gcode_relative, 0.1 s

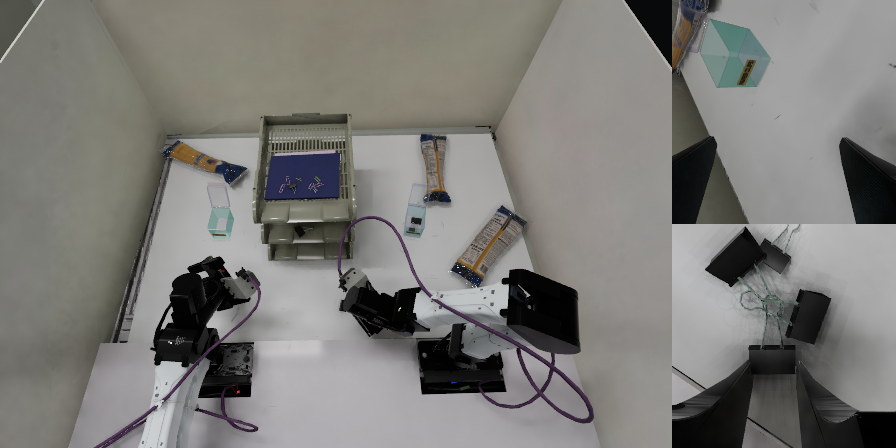R 98 -82 17, 38 33 -86, 66 -75 0, 29. L 208 293 89, 86 -22 -46, -51 -42 -75, 85. Camera -169 -6 968, 50 0 -86, -2 -100 -1

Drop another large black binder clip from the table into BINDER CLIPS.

T1 G91 G1 X0.3 Y0.0 Z-0.2 A0.0 B0.0 C0.0 S0.0
